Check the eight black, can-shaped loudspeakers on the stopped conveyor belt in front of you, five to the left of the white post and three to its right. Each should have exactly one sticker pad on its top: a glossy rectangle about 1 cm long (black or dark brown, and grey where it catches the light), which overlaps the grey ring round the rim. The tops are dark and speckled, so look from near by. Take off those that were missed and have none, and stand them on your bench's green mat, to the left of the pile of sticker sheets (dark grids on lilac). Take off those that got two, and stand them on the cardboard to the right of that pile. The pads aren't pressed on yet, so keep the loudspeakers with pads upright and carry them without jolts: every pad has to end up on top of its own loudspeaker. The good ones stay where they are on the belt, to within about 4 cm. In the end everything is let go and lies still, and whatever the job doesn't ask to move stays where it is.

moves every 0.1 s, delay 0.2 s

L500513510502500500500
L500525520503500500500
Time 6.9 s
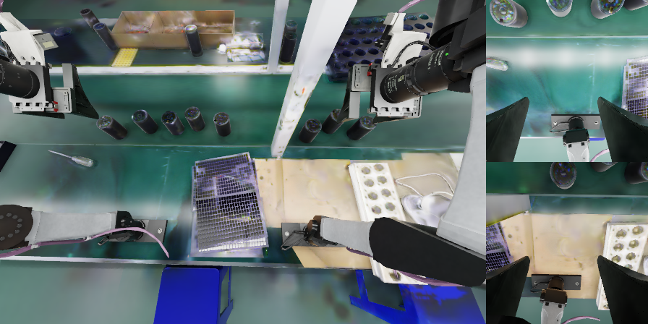C568 R568583311499589545600502499087 L393583318501589545600500497087

L500542529506497500500
L500549534510495500500
L501554535512493499500
L501553534513492499500
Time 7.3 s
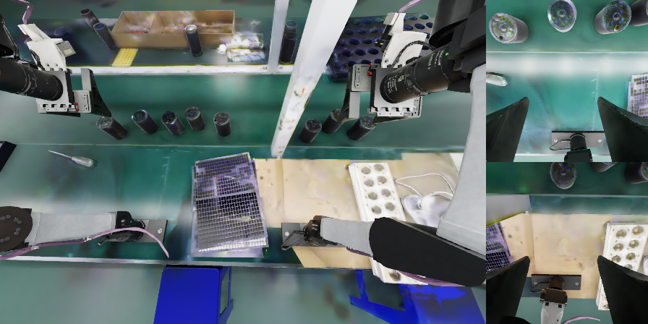C568 R568583311499589545600502499087 L391594329500586551600501498087

L501552534513491500500
L501552534512491500500
L501546529508493500500
L500545523502495499500
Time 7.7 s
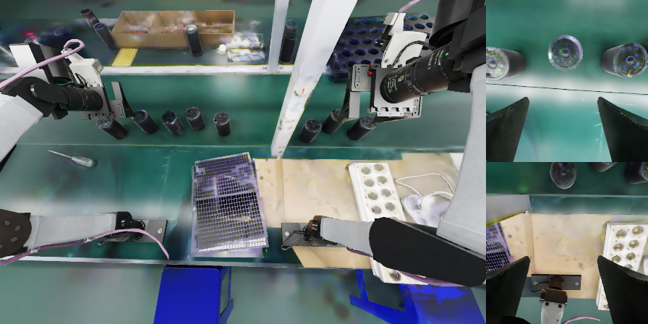C568 R568583311499589545600502499087 L391614344496575566600501505087

L500530511499497499500
L500513504
L501501501
L501498502
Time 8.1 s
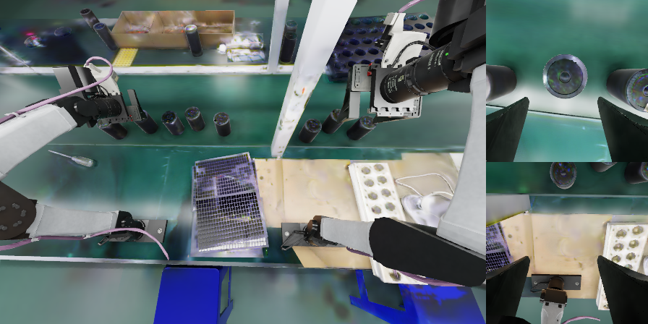C568 R568583311499589545600502499087 L391627351493573568599500510087

L501499502
L501499502
hold
hold
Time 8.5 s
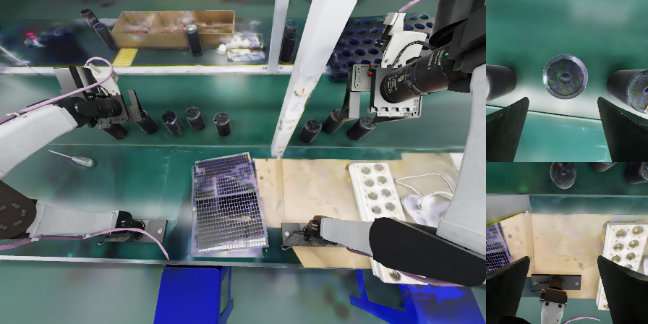C568 R568583311499589545600502499087 L391627351492572569599500511087

hold
L500512508
L499523515
L499541516
L500554512496500500500
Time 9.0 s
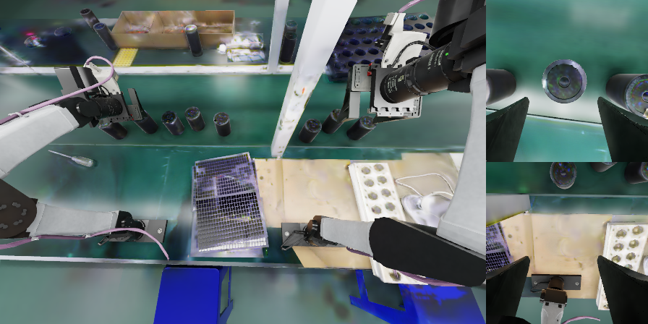C568 R568583311499589545600502499087 L391627354492570571599500511087

L500548505496500500492
L500537499497500500492
L500519498499500500495
L500508499
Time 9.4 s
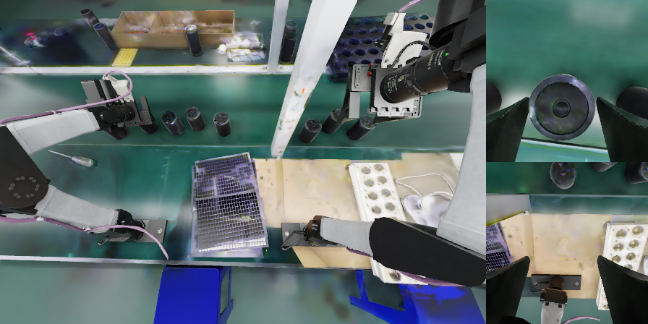C568 R568583311499589545600502499087 L391642358492572569599500511082

L500503500
L500503500
L500503500
L500502500
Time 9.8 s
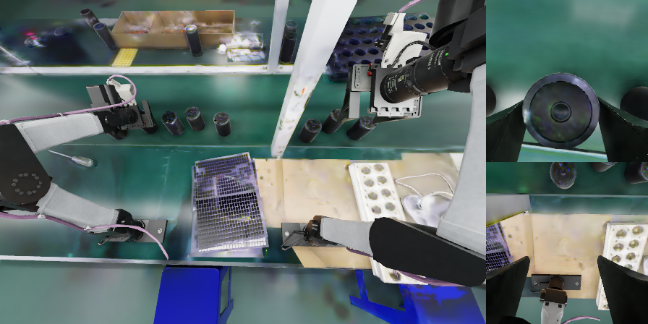C568 R568583311499589545600502499087 L391645357492571570599500511080

L500501500499500500489
L500500501499500500489
L500499501500500500484
L500498501500500500490
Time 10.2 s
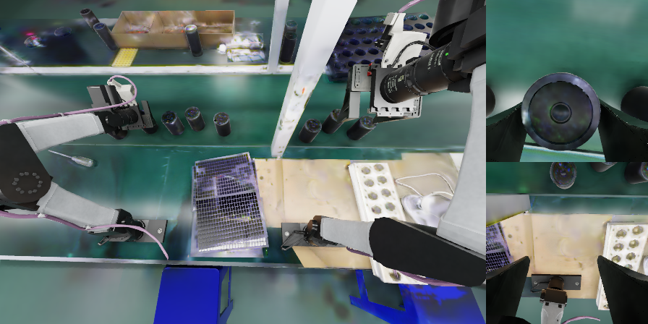C568 R568583311499589545600502499087 L391646357492572569599500511072

L500497501500500500483
L500497501500500500484
L500490500500500500484
L500483498
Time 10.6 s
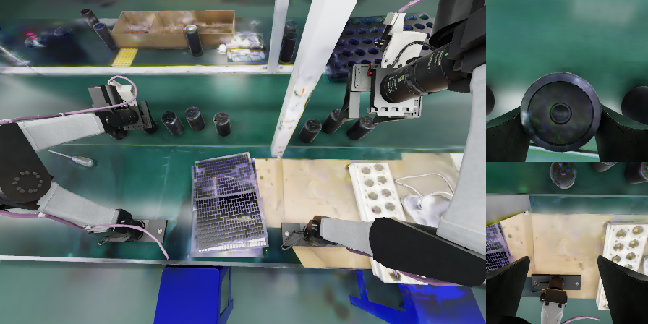C568 R568583311499589545600502499087 L391646357492572569599500511064

L501474493
L501465489503500500490
L500466494505500501490
L500469503508500501490
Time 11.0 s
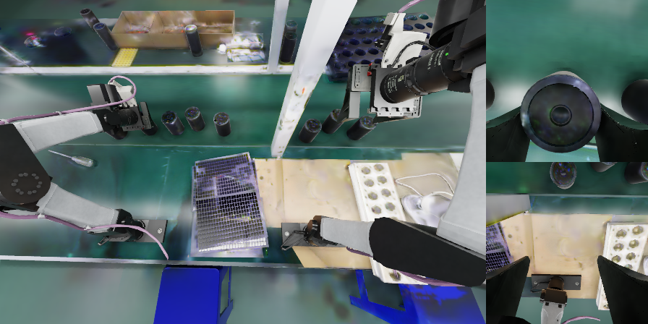C568 R568583311499589545600502499087 L391646354493576564599501511064

L500477505507500501490
L500481504506500500490
L499481504506500500490
L499481504506500500490
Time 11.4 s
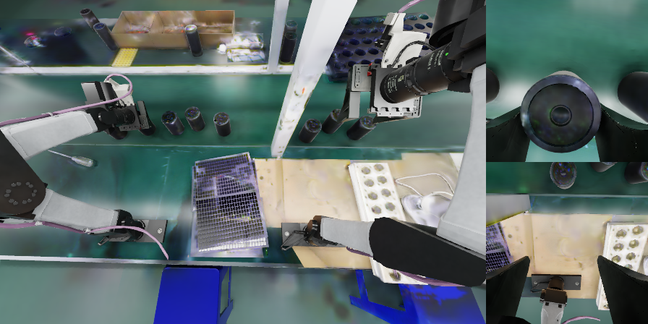C568 R568583311499589545600502499087 L391642353492576565599501511064

L499483504505500500490
L499489503504500500490
L499495502
L500497502
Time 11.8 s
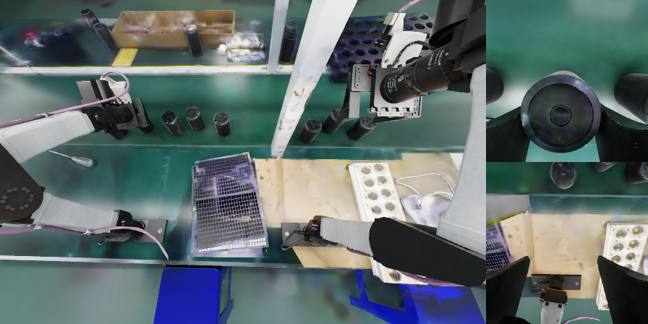C568 R568583311499589545600502499087 L391639353492573567599501511064

hold
hold
L495499493501499500490
L491498485500498500490
L484500468499495500490
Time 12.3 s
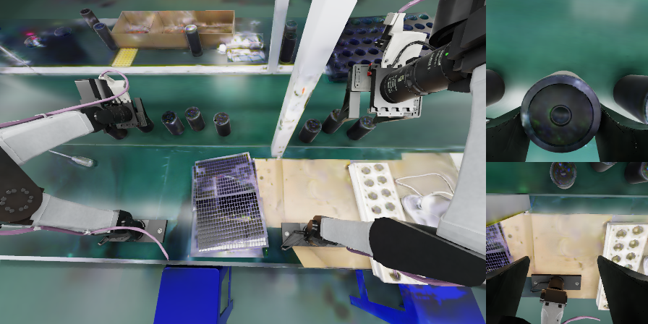C568 R568583311499589545600502499087 L391638353492572569599501511064

L476503455497492500490
L469505441496488499490
L466505434495486499490
L465505433495484499490
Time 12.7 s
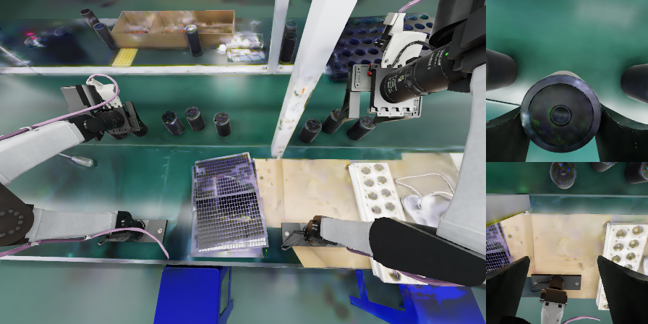C568 R568583311499589545600502499087 L386635344488571569599501517064

L467506436496484499490
L472510446497485499490
L477514453496486499490
L485526465496490498490
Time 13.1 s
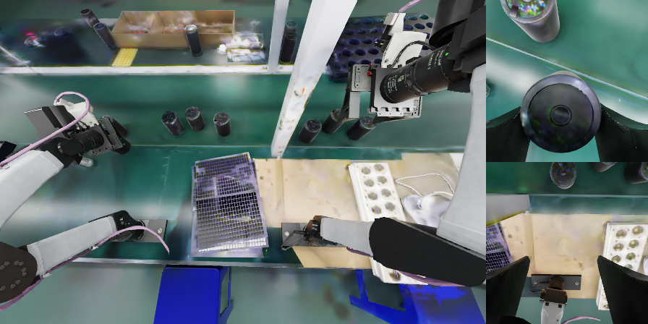C568 R568583311499589545600502499087 L374633323475572565594501535064

L490536473495493498490
L496538482495496498490
L500535488495498498490
L500525492496499498490
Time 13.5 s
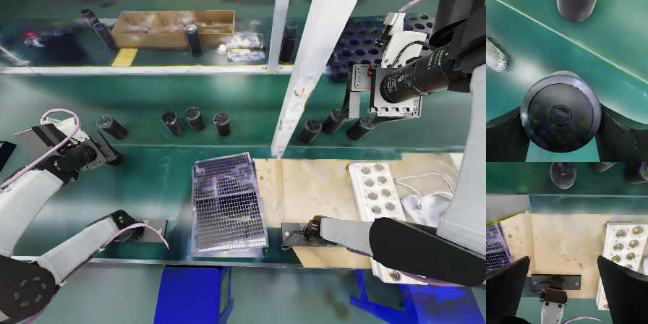C568 R568583311499589545600502499087 L369637313468571562589501545064

L500520492495499498490
L501517492494499497490
L501515493494500497490
L501515494495500497490
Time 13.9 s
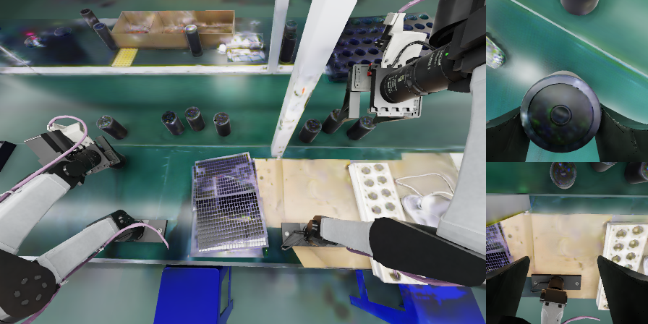C568 R568583311499589545600502499087 L368641312467570563589501546064

L501514494495500498490
L502512495496500498514
L501508496497500499506
L501505498498500499521
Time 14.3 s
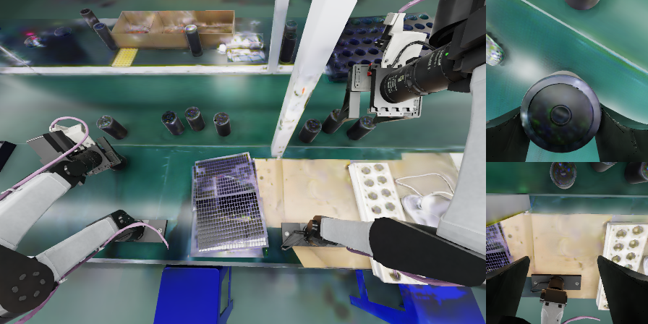C568 R568583311499589545600502499087 L368643311467572561588501547065

L501505498498500499514
L501504498499500500510
L501502498
L500502498
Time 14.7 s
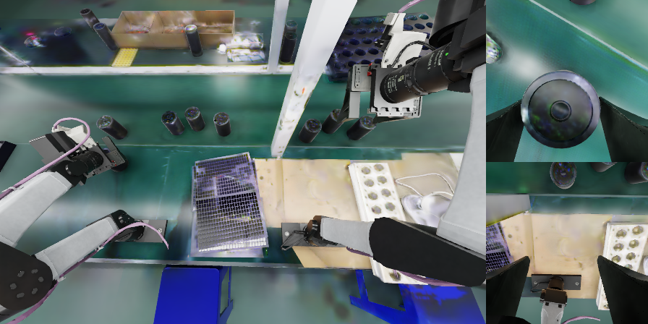C568 R568583311499589545600502499087 L368644311468574560588501547086

hold
hold
L500483500
L500466500
L500440507503502501500
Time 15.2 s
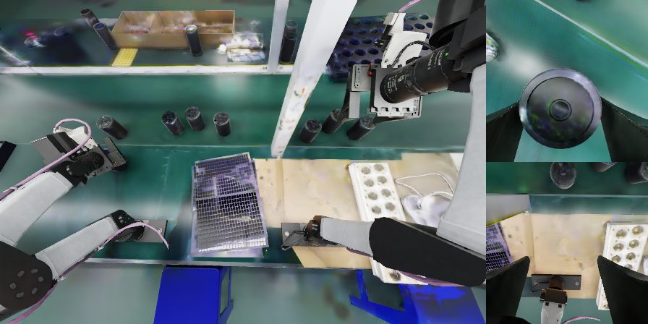C568 R568583311499589545600502499087 L369645310469575558588501547086

L499417519507503504500
L516426529508511504500
L534445535508518503500
L553471538505525502500
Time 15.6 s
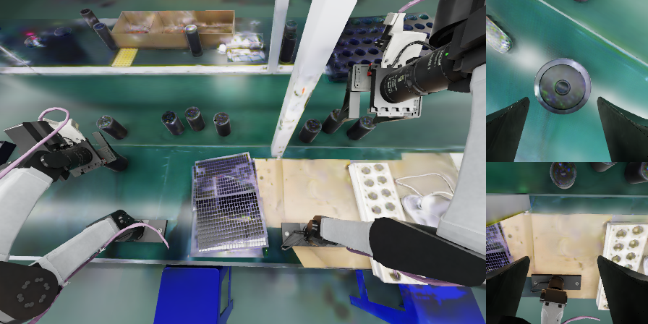C568 R568583311499589545600502499087 L370631309471577556589501545086

L562486540503527501500
L567495543502526500500
L567495544503523500500
L566493545504513500500
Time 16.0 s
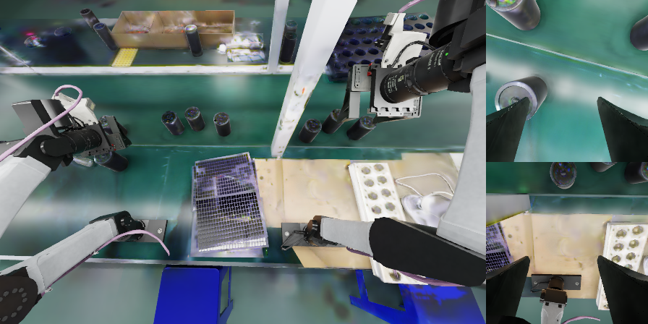C568 R568583311499589545600502499087 L388624321487575565598501519086

L566492545504504500500
L565493545504492500500
L562493546505484500500
L560493547505481500500
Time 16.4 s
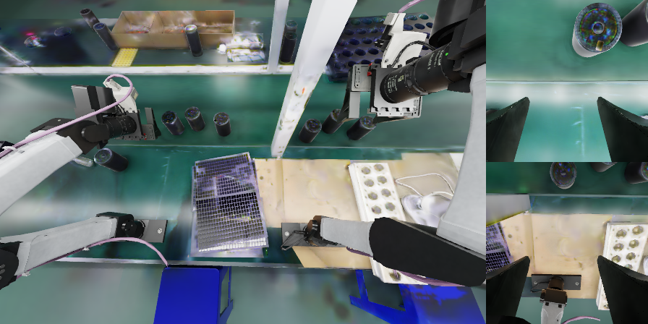C568 R568583311499589545600502499087 L412627334501575566600501498086

L559493548506480499500
L551492541506484499500
L543493535506489499500
L524491523505492499500
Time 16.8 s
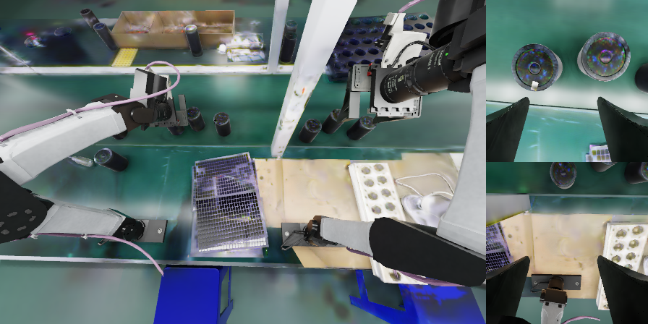C568 R568583311499589545600502499087 L434629348493575566600503507086

L511490514504494499500
L504491507503496500500
L504491506503497500500
L504492506503498500500
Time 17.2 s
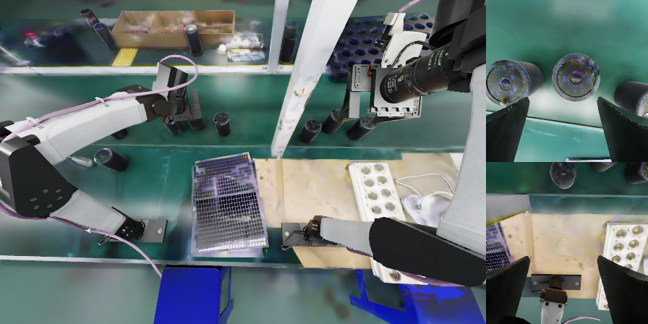C568 R568583311499589545600502499087 L441629354490574567599502513086

L505492505503498500500
L504494504
L503497502
hold
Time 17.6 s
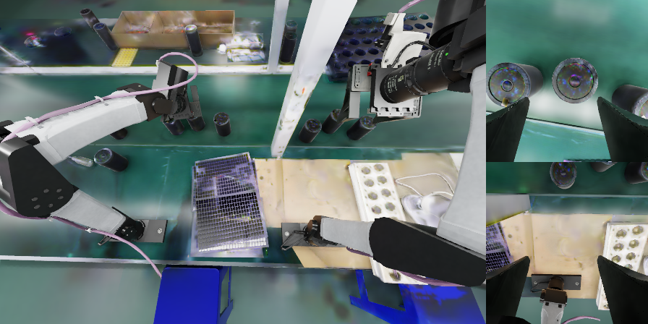C568 R568583311499589545600502499087 L442627355488572568599502515086

hold
hold
hold
L504510507
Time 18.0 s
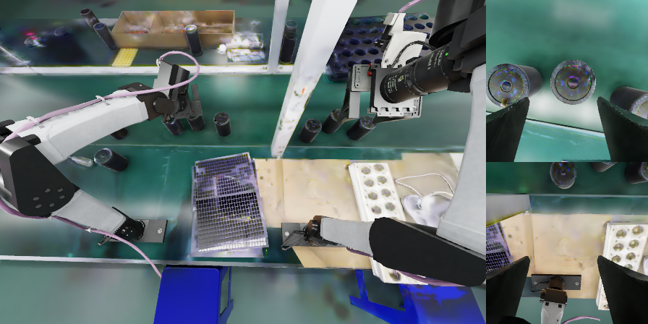C568 R568583311499589545600502499087 L442627355488572569599502516086

L506520513
L507534516
L506542514
L502537507499501500493
L497534498497500501493
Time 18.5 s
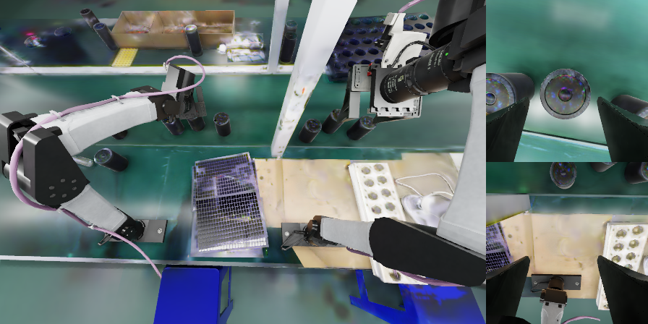C568 R568583311499589545600502499087 L445633360488571570599501516086

L495525493496500501495
L495518493497501501500
L495514493
L495512493
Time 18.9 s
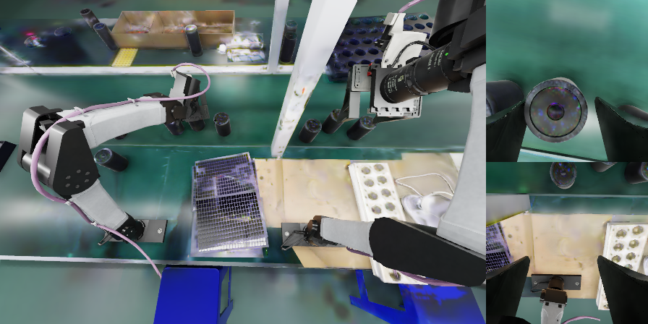C568 R568583311499589545600502499087 L446640362488570570599501516080

L495511492497501501500
L496511493
L497508494498501501489
L499504497499501500489
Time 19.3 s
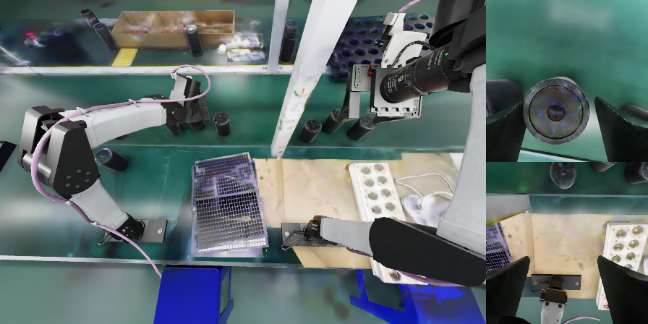C568 R568583311499589545600502499087 L446642361488571570599501516080

L500501498499501500484
L501499499500501500490
L501498500500501499483
L501498499500501499484
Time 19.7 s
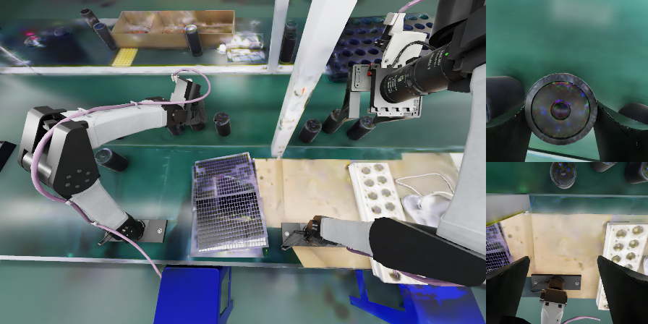C568 R568583311499589545600502499087 L445643360487572569599502516065

L500492498500501499484
L499485496500500500484
L496476491
L494466487
L495468493
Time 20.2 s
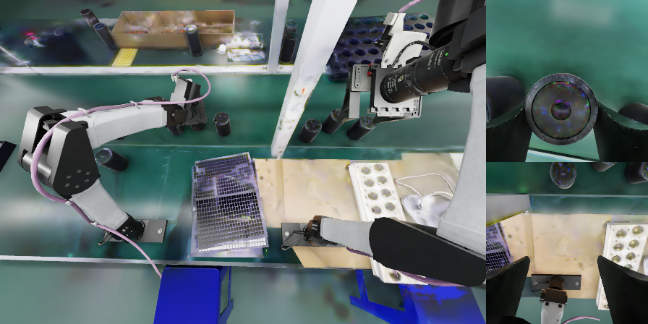C568 R568583311499589545600502499087 L445643359487572568599503515065

L498470501505499498490
L499476504505499498490
L499479503505499499490
L500479504505499498490
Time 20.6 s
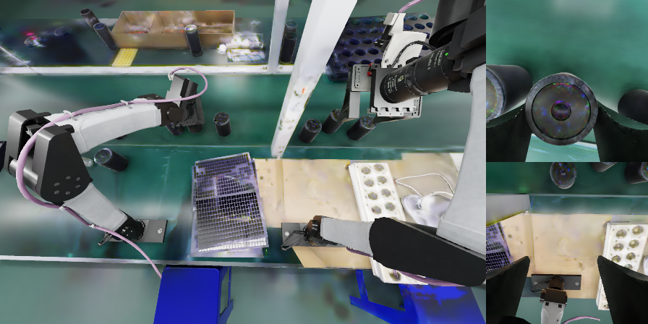C568 R568583311499589545600502499087 L444640356488575565599504514065

L499479504505499499490
L499481504505499499490
L499486504504499499490
L499492503
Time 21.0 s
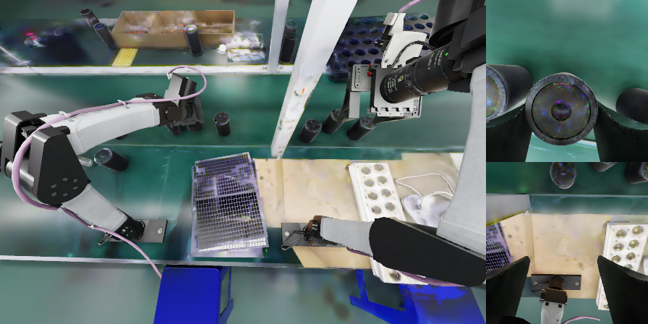C568 R568583311499589545600502499087 L444638356489574566599502514065

L499496503
L499497503
L499497503
L500497502
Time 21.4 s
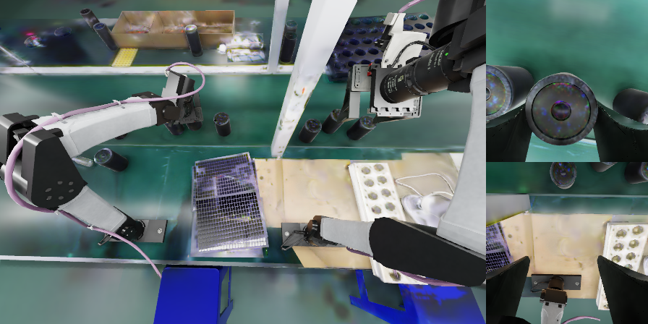C568 R568583311499589545600502499087 L444636356489573568599501514065

L500498502
L501498502
L501498502
L501498502
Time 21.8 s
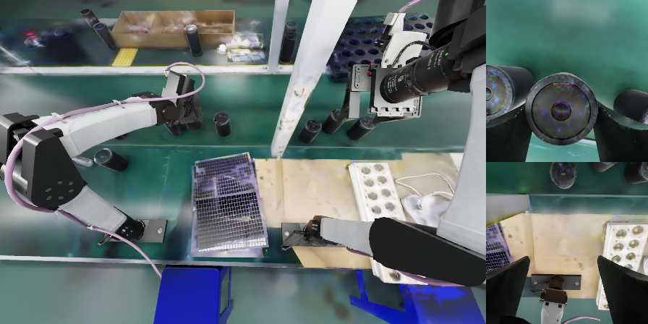C568 R568583311499589545600502499087 L443636356488572568599502515064

L501498502
L501498502
hold
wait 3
L499495493500501500490
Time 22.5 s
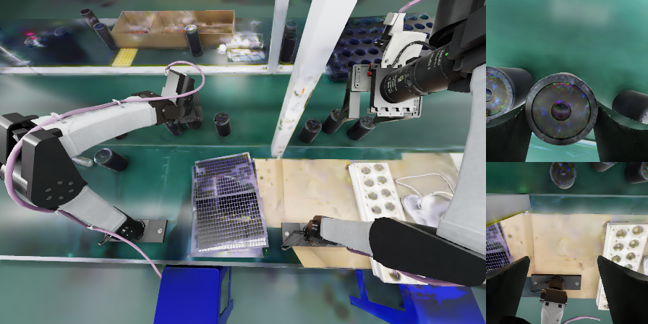C568 R568583311499589545600502499087 L444635357489572568599501515064

L499488486
L497478470499506500490
L495472457499510501490
L495479443497518501490
L498490435496525501490
L492506435493528503490
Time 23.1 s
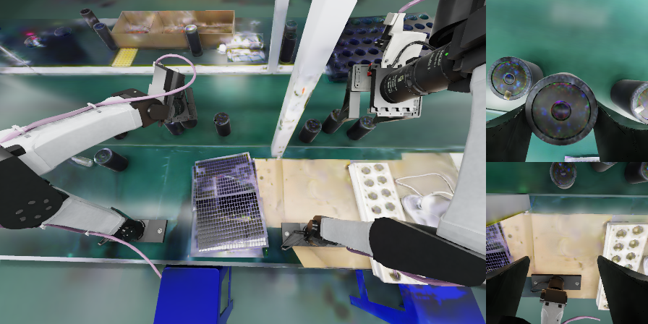C568 R568583311499589545600502499087 L442624350492569572599500511064

L488515438492529503490
L471520443492525503490
L456521446492522503490
L441520455493510503490
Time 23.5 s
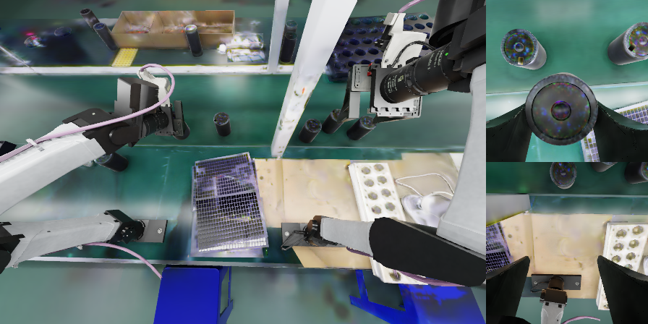C568 R568583311499589545600502499087 L438618331509569572599500487064

L439518461493502501490
L445525468493494500490
L451531471493490499490
L463544476493490499490
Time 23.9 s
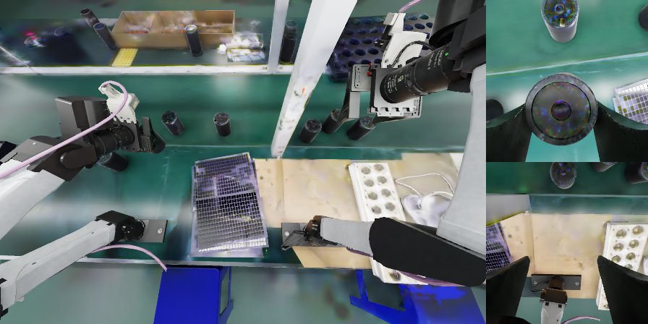C568 R568583311499589545600502499087 L415617319508570571599503487064

L470553478493490498490
L483559483493494497490
L492561486493497497490
L501553488493501497490
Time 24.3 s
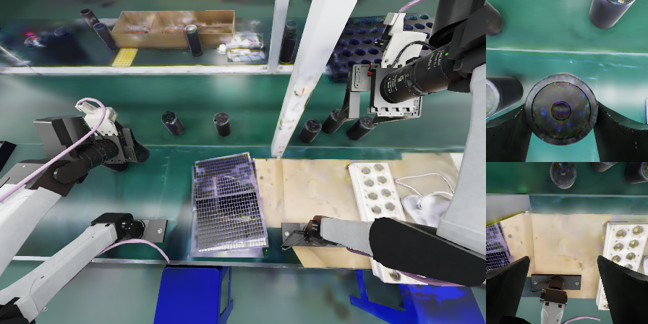C568 R568583311499589545600502499087 L400625313495570572600503503064

L504547488492502497490
L505535489492502497490
L505528489492502497490
L505523490493502497490
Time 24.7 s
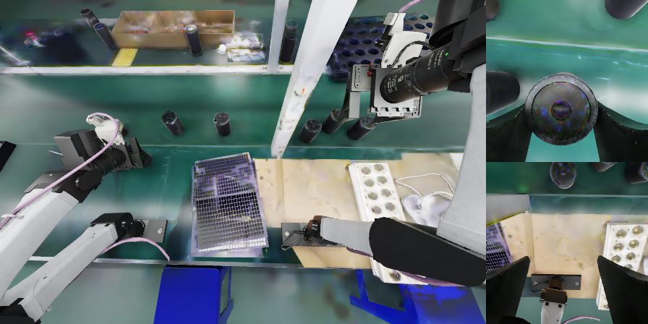C568 R568583311499589545600502499087 L398636312493569572600503506064

L505522490493502497490
L505522490493502497490
L505522490493502497490
L504518491494502497514
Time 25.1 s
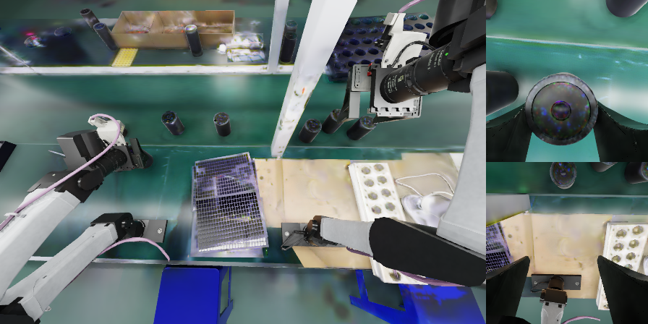C568 R568583311499589545600502499087 L398637312493570571600503506064

L503510495497501498506
L502505498499501499521
L501505497498501500514
L500505497498500500510
